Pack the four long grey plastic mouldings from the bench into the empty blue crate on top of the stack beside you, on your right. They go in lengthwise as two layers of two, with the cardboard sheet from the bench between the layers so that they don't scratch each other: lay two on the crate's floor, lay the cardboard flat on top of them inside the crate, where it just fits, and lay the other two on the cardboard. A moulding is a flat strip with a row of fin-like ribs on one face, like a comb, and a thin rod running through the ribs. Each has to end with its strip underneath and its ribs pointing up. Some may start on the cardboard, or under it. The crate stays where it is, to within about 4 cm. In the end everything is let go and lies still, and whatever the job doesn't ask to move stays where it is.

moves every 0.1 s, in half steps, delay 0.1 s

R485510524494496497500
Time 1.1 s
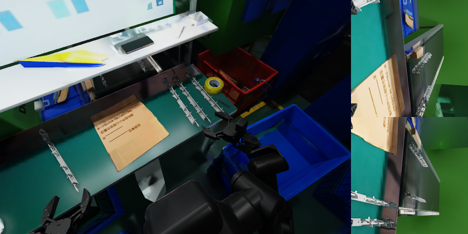C558 R539672353431526568570501571108e599690236 L391676270477528593597500524108e459692156

R471520547489490492500
R451522576482486486500e541496673
R441528597477486483500e528480707
R439522609477490479485
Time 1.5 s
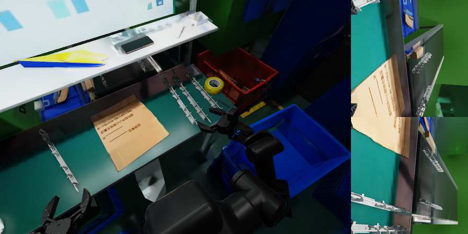C558 R533679364430539559566505575108e603689259 L391676270477528593597500524108e459692156

R439522611473494479485
R441512609472504474465
R447508610471514470472
R454494595473522471461
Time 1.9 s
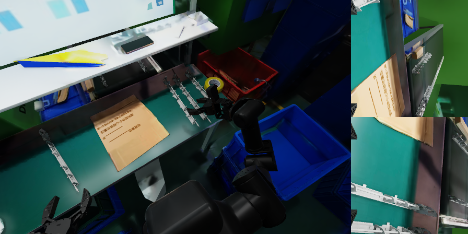C558 R522686385439563549568509573083e597679298 L391676270477528593597500524108e459692156

R477498591472532466473e437366631
R477506587469538462465e403372616
R475510591467542457476e375370605
R469518567476534467485e391400571
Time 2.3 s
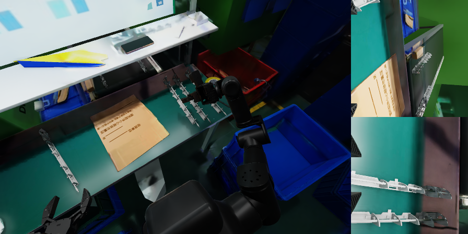C558 R516688400462581545581506558043e585660320 L391676270477528593597500524108e459692156

R466522540486520479494e424438539
R481514515496506491500
R493504503
hold
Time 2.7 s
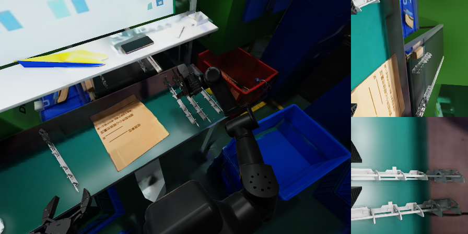C558 R511692407478588541588500548033e572649328 L391676270477528593597500524108e459692156

hold
R499520506
R496542511500504500500
R494560511
R490566508e511508496
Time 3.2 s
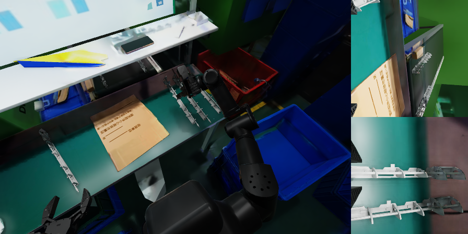C558 R511697409478588542589500546032e572650328 L391676270477528593597500524108e459692156

R495558507e515502497
R504550509
R503536505
R502530498
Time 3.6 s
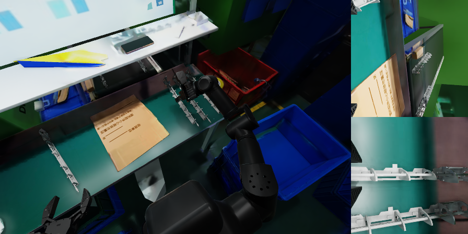C558 R509707411478588542589500546032e573651327 L391676270477528593597500524108e459692156

R502518498500500500467
R502508500500500500467
R502502500500500500478
R500502500500500500495
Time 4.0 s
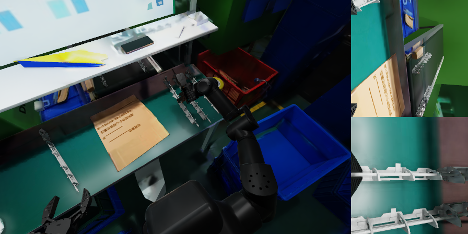C558 R509710411478588542589500546005e573652327 L391676270477528593597500524108e459692156

R502502500500502500495
R502502500500502500495
hold
hold
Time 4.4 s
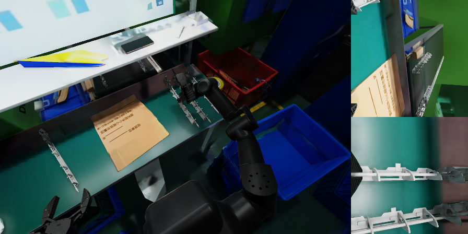C558 R510710411478588542589500546005e573652327 L391676270477528593597500524108e459692156

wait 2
R500474498
R500444498
R510404500500500500495
R523382496500500498495
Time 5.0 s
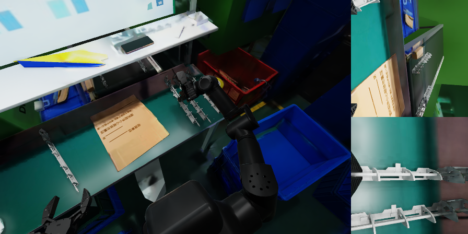C558 R511704410480589541589500545005e573650327 L391676270477528593597500524108e459692156

R564400486497504495495
R599426474495506493495e565456498
R624452468494510489495e592458489
R632462468495510485495
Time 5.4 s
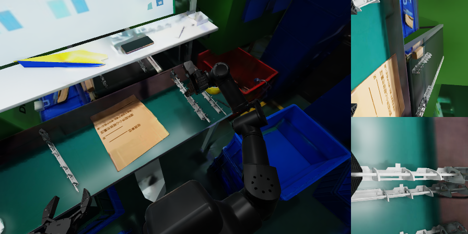C558 R525687404484591538590498543005e580642328 L391676270477528593597500524108e459692156

R627472461494512487495
R628474459496516489495
R627484453496522491495e608458447
R626490448495526493495e608452437
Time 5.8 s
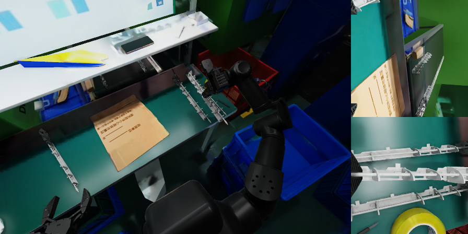C558 R550681396495594535594493533005e599636321 L391676270477528593597500524108e459692156

R629490443497530493495
R623492440499536496495
R622500435500540500495
R622502433500544500495
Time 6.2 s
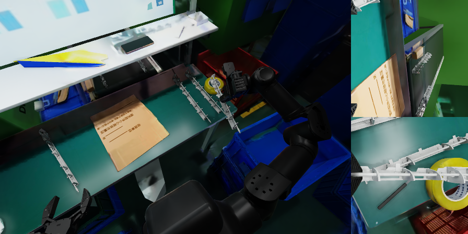C558 R575679384505594533599491509005e619626305 L391676270477528593597500524108e459692156

R623504430500548500495
R617508428502550502495
R620510427502552502495e531420388
R618510426502550502495e518426393
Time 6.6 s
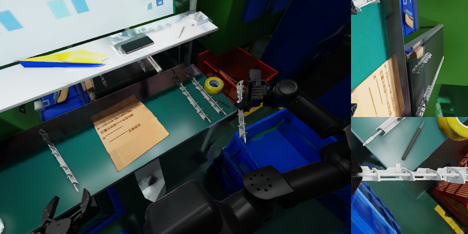C558 R599679371514594531596494473005e632613283 L391676270477528593597500524108e459692156

R622510425502548500495
R616514426502548502495
R615514428502546500495
R613514432504542499495
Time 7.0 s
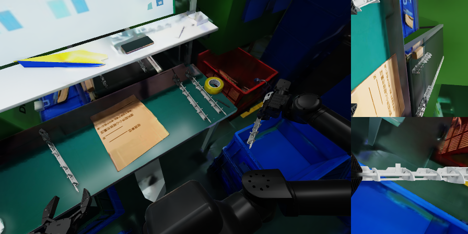C558 R624682356524594526581496441005e634603264 L391676270477528593597500524108e459692156

R615516432504538499495
R615518432503534496495
R616520434503530494495
R616522436503526493495
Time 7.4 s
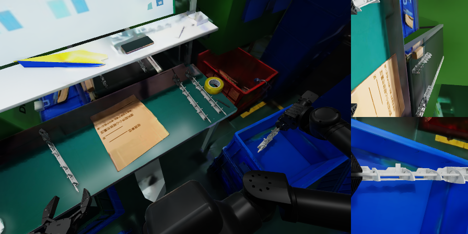C558 R647685343532593521562496422005e633600250 L391676270477528593597500524108e459692156

R616526434504522491495
R613530432502520490495e489490470
R605538426501518492495e491490474
R602542422501516492495
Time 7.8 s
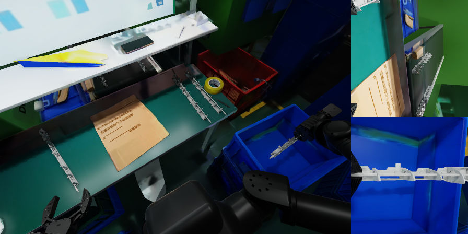C558 R670690330541590518550495413005e632599242 L391676270477528593597500524108e459692156

R574540430499510496495
R547536444500506498495
R520522471
R504508489
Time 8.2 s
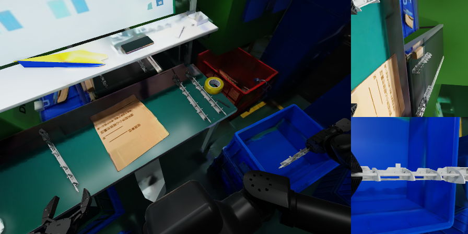C558 R684698318545588515544493410005e631599238 L391676270477528593597500524108e459692156

R497502504
R497502504
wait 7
R500520502
R500540502
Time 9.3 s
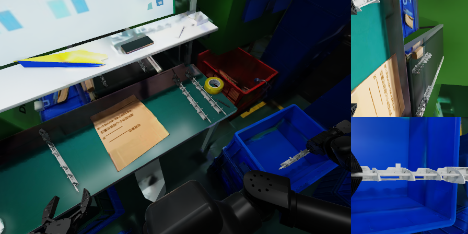C558 R685699317545588515543493410005e631600238 L391676270477528593597500524108e459692156

R496566501
R496582499
R496598497
R498604498
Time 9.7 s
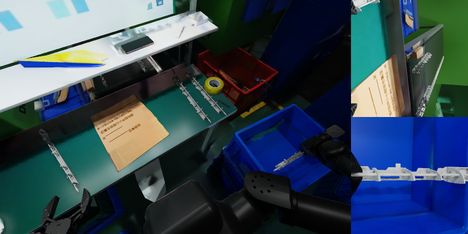C558 R684712318545588516544494410005e634606241 L391676270477528593597500524108e459692156

R496606497
R496606497e515542552
R499606496e512542557
R499606494
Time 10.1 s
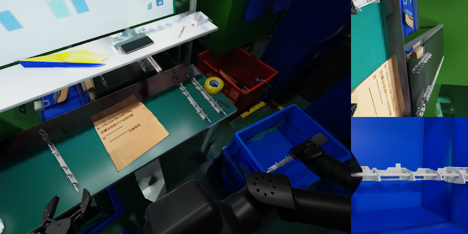C558 R684733318545588516544494410005e637616250 L391676270477528593597500524108e459692156

R499604494
R496604497
R498606498
R498604498
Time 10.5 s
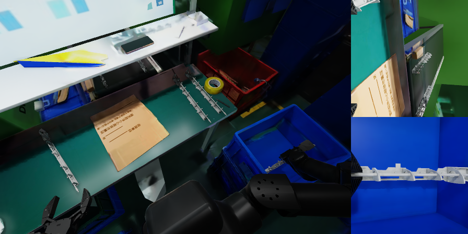C558 R684755318545588516544494410005e638627261 L391676270477528593597500524108e459692156

R500592498
R500582500e482556562
R500560502e484546542
R501540504
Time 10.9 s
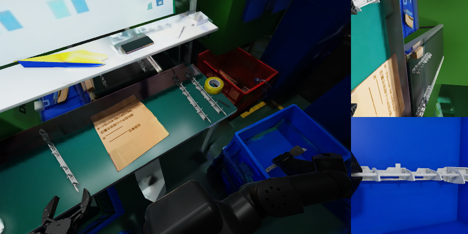C558 R684773317544588515543494410005e636639271 L391676270477528593597500524108e459692156

R502520502500500500514
R497506504500500500505
R499500504500500500525e503514472
R502498500500500500521e505516464
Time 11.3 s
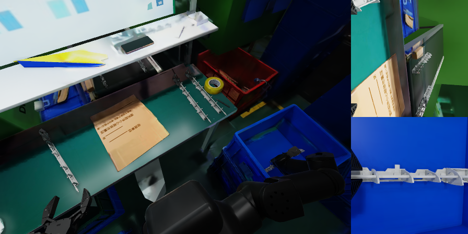C558 R684777317545588515544493411013e635643273 L391676270477528593597500524108e459692156

R502498498502504500516
R502498502500502500506
hold
hold
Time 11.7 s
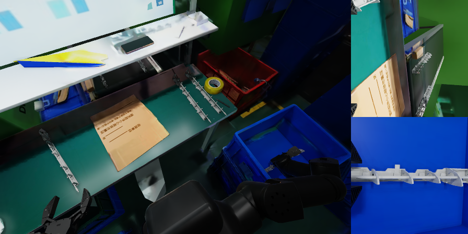C558 R684776317545588515544493410031e635644269 L391676270477528593597500524108e459692156

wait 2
R495468503
R489438504500498500500
R475408512502494502500
R463390513499492504500
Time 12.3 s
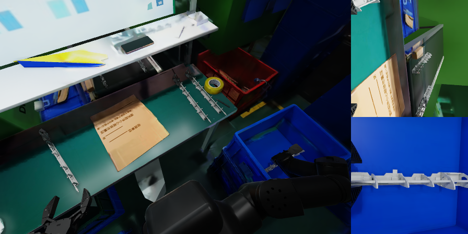C558 R681768319544589516545494411031e637638267 L391676270477528593597500524108e459692156

R445386524499488504500
R433390532501486504500
R422400538503486507500
R419404542503484507500
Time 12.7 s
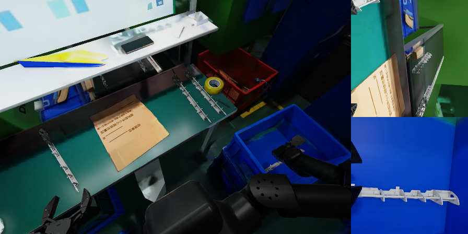C558 R669747324539590519552495415031e638623257 L391676270477528593597500524108e459692156

R412410545502482509500e493448482
R410414546503482507500e494452491
R408418546501478506500
R406422547503476507500
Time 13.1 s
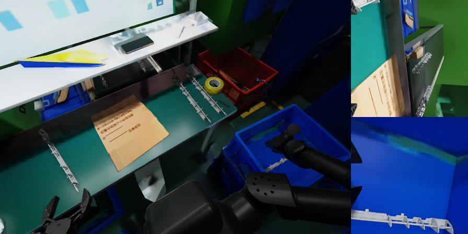C558 R650729333531592524563499422031e637614253 L391676270477528593597500524108e459692156

R406422554505474505500
R404426557505472505500
R403432561507468505500
R400436565507464503500e497480528
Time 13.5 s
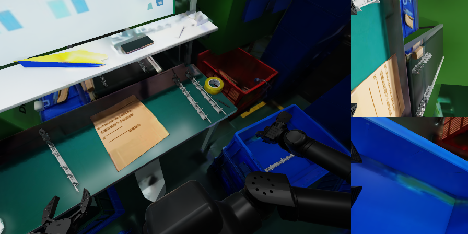C558 R631714344522592532576504436031e637610254 L391676270477528593597500524108e459692156

R398442568509460504500e495480538
R395446570509456504500
R399452571510454502500
R400454577514452501500
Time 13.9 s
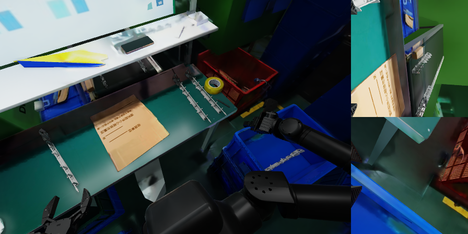C558 R609703357508591541592510461031e636608261 L391676270477528593597500524108e459692156

R398460577512454500500
R398462578510456500500e488506577
R395466582508458500500e481510588
R400470579505460497500
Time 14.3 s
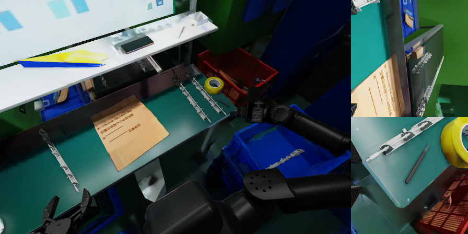C558 R588694373493587549599511494031e634611275 L391676270477528593597500524108e459692156

R395474580505462497500
R395476584505466497500
R393482582501470494500
R393482584501472494500
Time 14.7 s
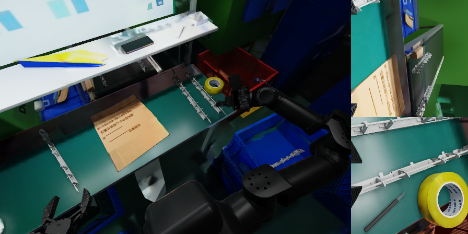C558 R568690389484587547598507521031e626620295 L391676270477528593597500524108e459692156

R386484584501472496500
R388486585501474496500
R386496576501478496500
R383502570498480498500e366520577
